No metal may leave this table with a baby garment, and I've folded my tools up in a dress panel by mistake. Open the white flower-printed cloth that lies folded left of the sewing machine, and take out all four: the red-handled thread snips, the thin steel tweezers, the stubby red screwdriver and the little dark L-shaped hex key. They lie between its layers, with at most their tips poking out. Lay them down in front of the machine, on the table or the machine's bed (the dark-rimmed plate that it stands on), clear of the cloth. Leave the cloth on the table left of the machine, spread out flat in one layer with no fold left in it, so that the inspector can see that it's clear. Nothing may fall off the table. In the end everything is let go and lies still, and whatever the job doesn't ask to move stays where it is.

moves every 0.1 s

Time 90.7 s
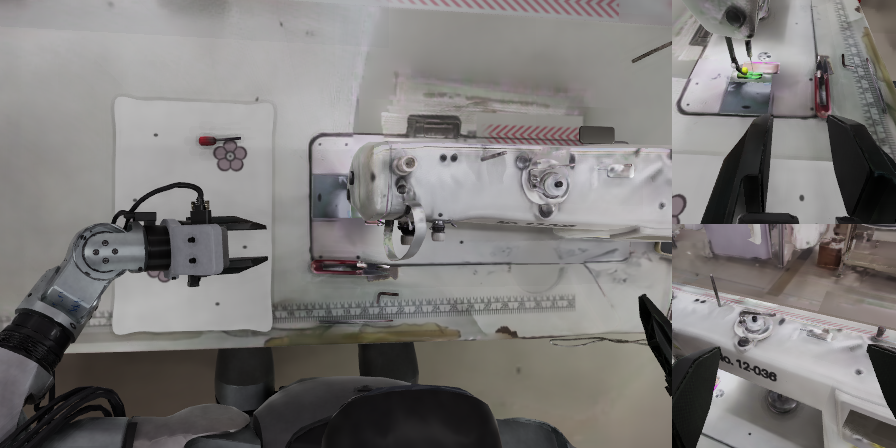C581 R596613241463528589593503538082e605628176 L505667246592539503503501400031e447626208

L481511526507499508500e501515506
L475513533507498510500e502519509
L470515538506497512500e503522512
L468516541503495512500e506523516
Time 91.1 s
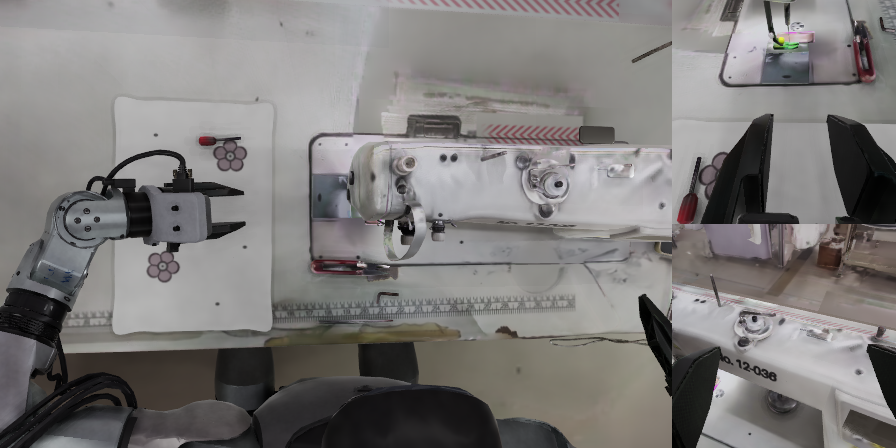C581 R596613241463528589593503538082e605628176 L498671257588547508504510401031e448633211

L467514542501493511500e508522519
L469514540498492509500e510520521
L473512536496492507500e512518523
L479510531494492505500e513514523
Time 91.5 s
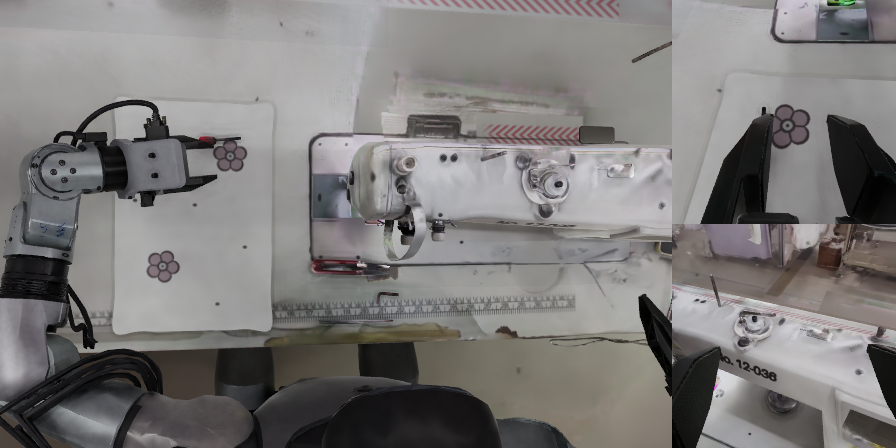C581 R596613241463528589593503538082e605628176 L489675271583555514511509401031e451640218

L484508524492493503500e513511522
L489506519492494501500e512508519
L494504514493496500500e511505516
L497502509495497500500e507502511
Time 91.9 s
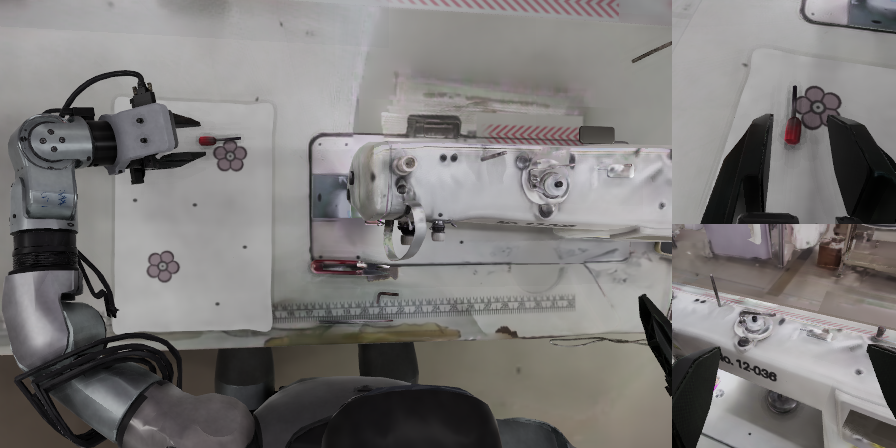C581 R596613241463528589593503538082e605628176 L486677277581557514516501401031e455643224

L499500505e504501506
L500499502
L502497502
L502497502
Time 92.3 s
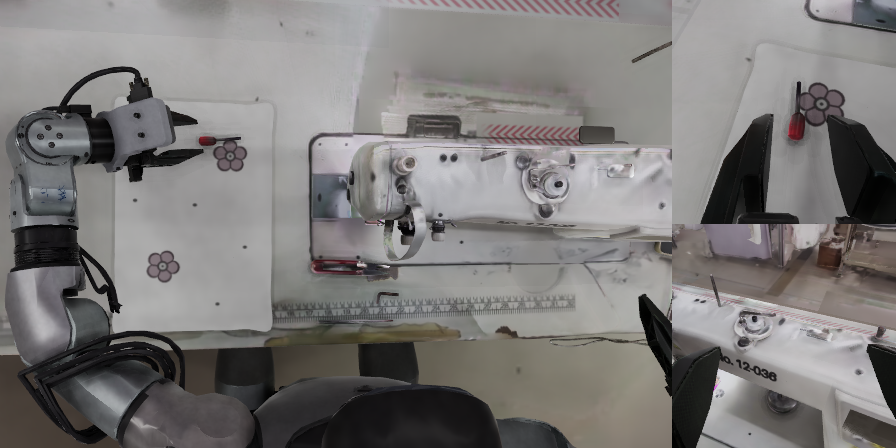C581 R596613241463528589593503538082e605628176 L485677277581557514518498402031e456643225

L502498502
L502498502
L501498501
L501499501
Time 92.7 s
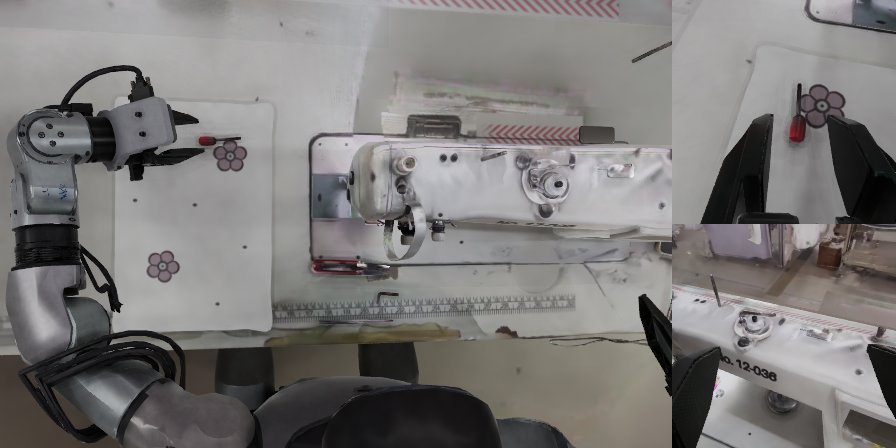C581 R596613241463528589593503538082e605628176 L485677278581557514518499402031e456643225

hold
hold
hold
hold
L502506500
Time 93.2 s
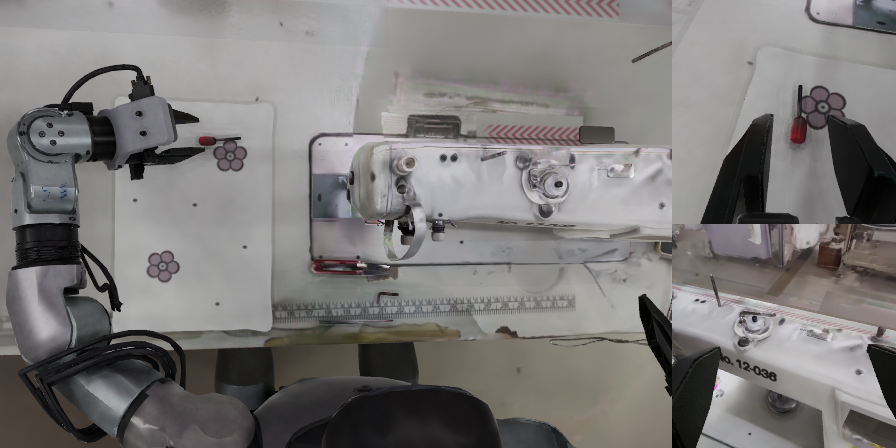C581 R596613241463528589593503538082e605628176 L486677278581557514518499402031e456643225

L503512500500501500500
L503517500
L501519499500501501500
L501518500
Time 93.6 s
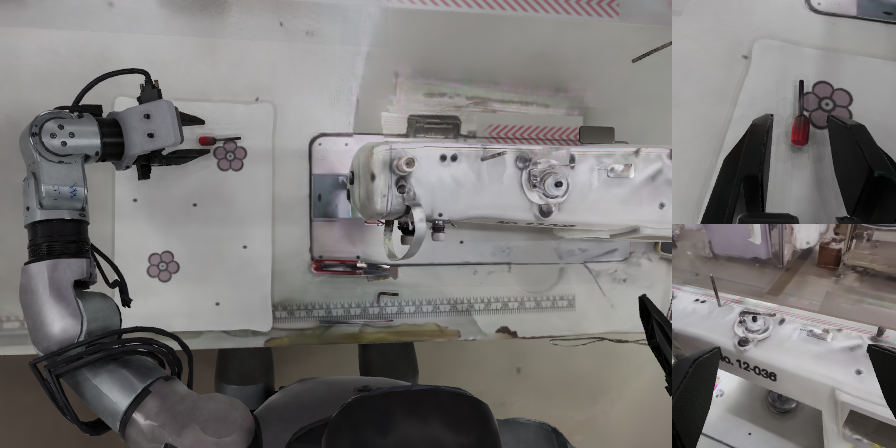C581 R596613241463528589593503538082e605628176 L487681278581557513517499401031e458645226

L502518500500501501500
L502517500
L501514499500502501500
L500508499500501502469
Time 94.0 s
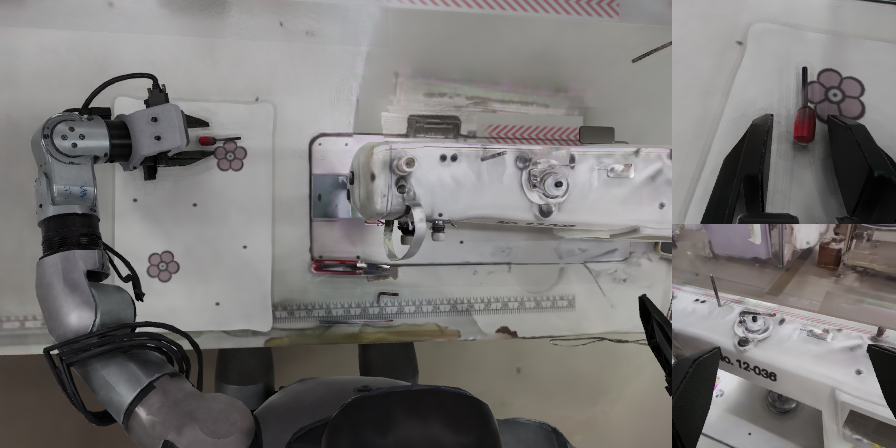C581 R596613241463528589593503538082e605628176 L488687278581557513516500401025e461648228

L499504499500501501469
L499502499500501501482
L499502498499500501489
L500502498499500501489
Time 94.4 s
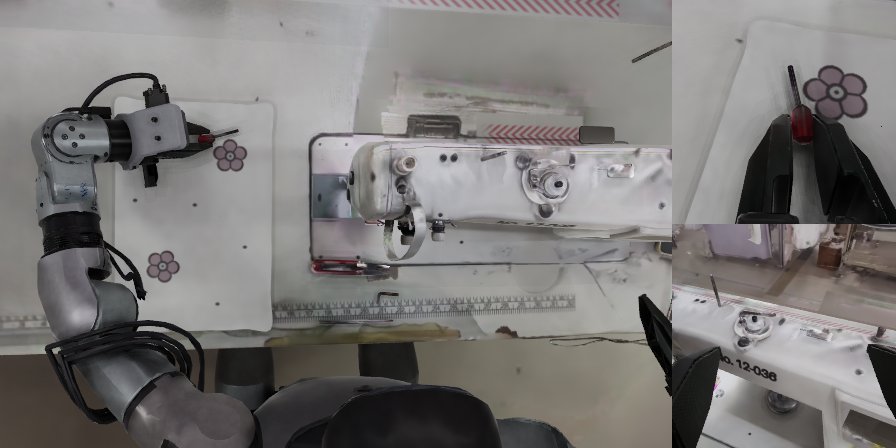C581 R596613241463528589593503538082e605628176 L488687278581557512515500401012e461647228

L500502498499500501489
L502485484
L505468469
L510469473e471473469
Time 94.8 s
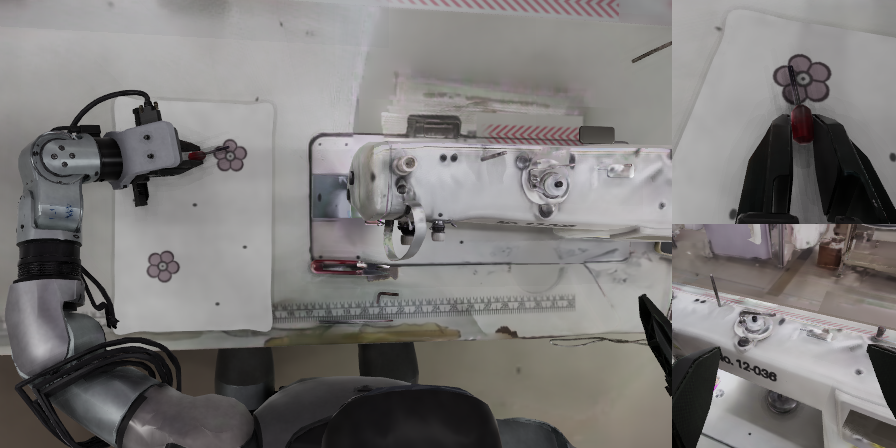C581 R596613241463528589593503538082e605628176 L486683271579561512516499401012e454644221

L517477491502503496490e489483490
L510493500501501496490
L503498500
L501498501
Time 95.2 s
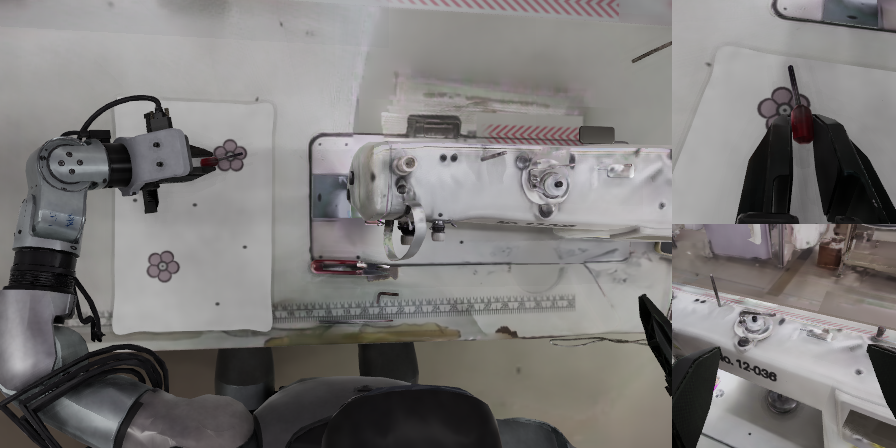C581 R596613241463528589593503538082e605628176 L489679270581558511514499401012e452641219

hold
hold
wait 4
L505489486501502496490
L511479472501505493490
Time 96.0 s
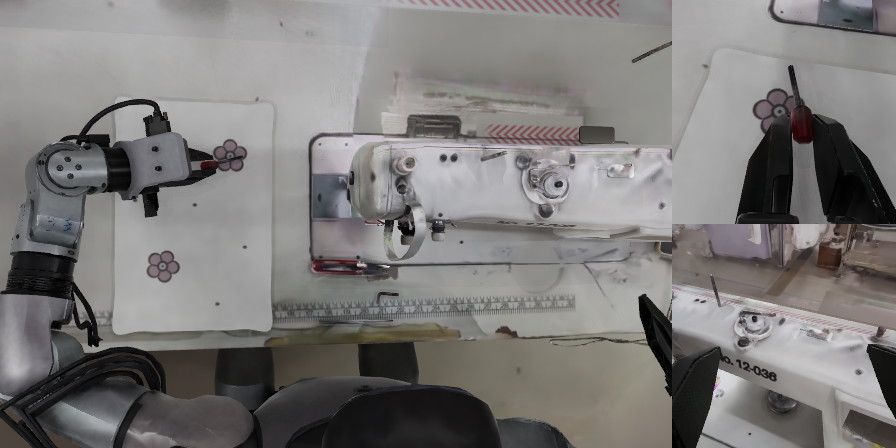C581 R596613241463528589593503538082e605628176 L489678267582556511514499401012e451639217

L517470462502507490490
L522466463503508488490
L521465463503508487490
L521464463503508487490
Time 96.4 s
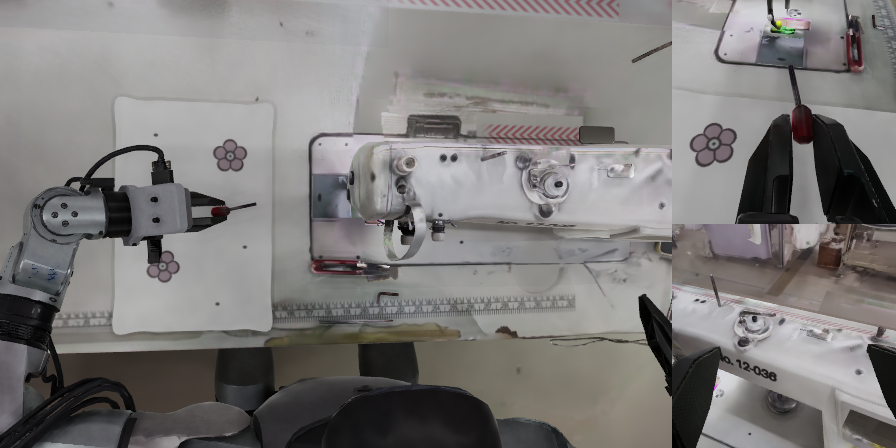C581 R596613241463528589593503538082e605628176 L493670255587548505507497400012e447631209

L520475474503506493490
L520486485503504499490
L517496493502502503490
L513504492500501504490
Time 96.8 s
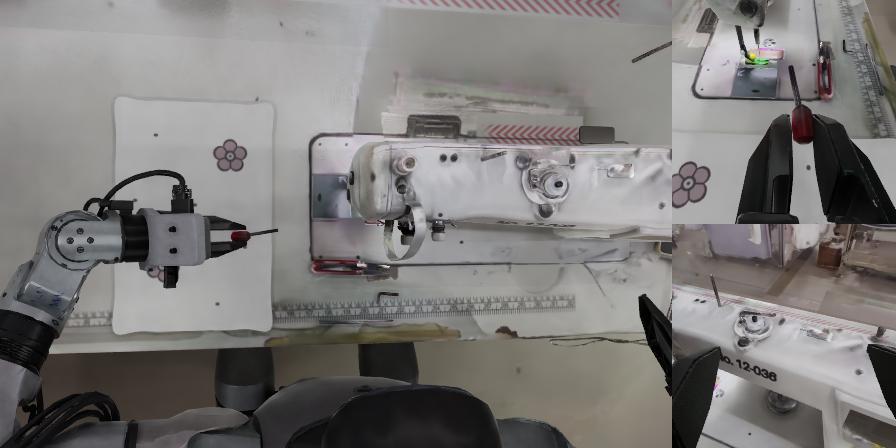C581 R596613241463528589593503538082e605628176 L500664247589545501501500400012e447621207

L512509491
L511512490
L511513489499501502490
L511513489
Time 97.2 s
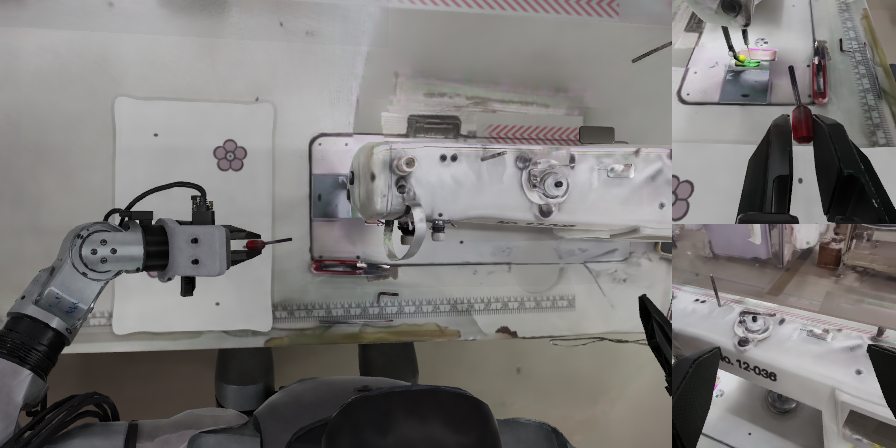C581 R596613241463528589593503538082e605628176 L504666244588547501500501400012e447621207

L511513489
L511512490499500502490
L511513489
L511513489498501502490
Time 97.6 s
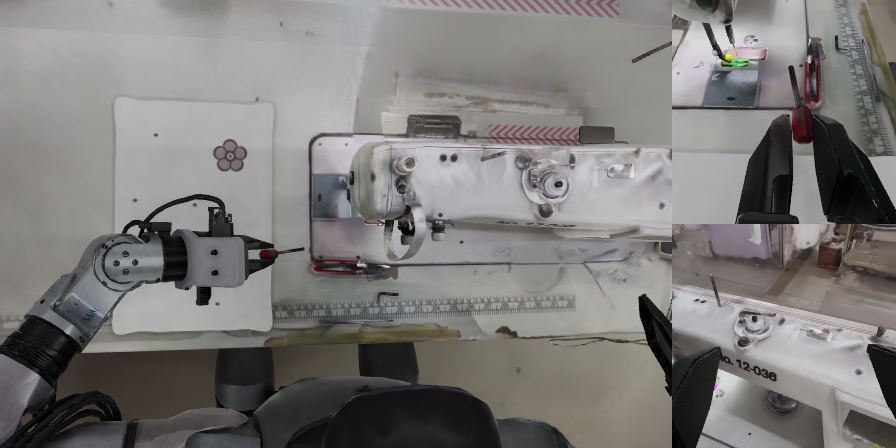C581 R596613241463528589593503538082e605628176 L508669241588548501500501400012e447624206

L512513489
L512513489499501503490
L512512488
L512512488
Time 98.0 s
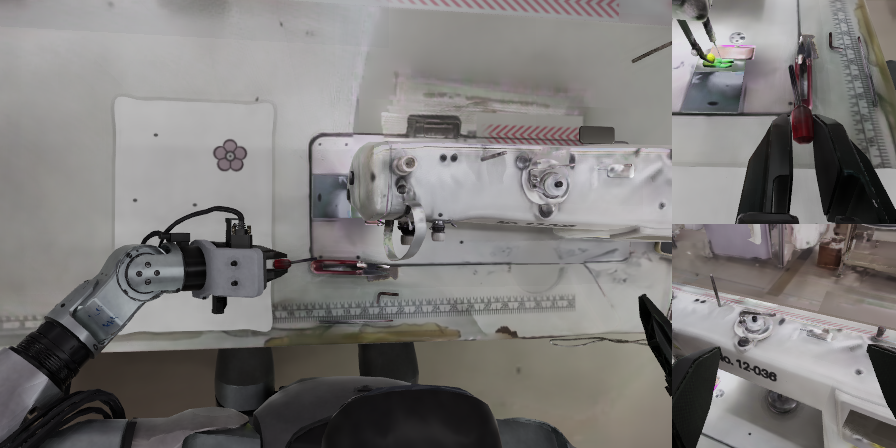C581 R596613241463528589593503538082e605628176 L512672239587550500500500400012e446626206

L512512489
L512512489499501502490
L511512489
L512512488499501502490
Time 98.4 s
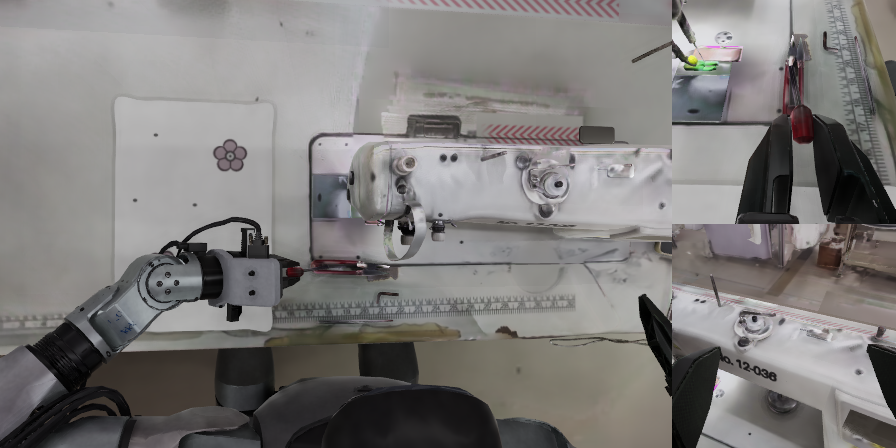C581 R596613241463528589593503538082e605628176 L516675236586551500500501400012e446630206

L512512488
L512512488499501502490
L512512488499501502490
L512512487499502502490
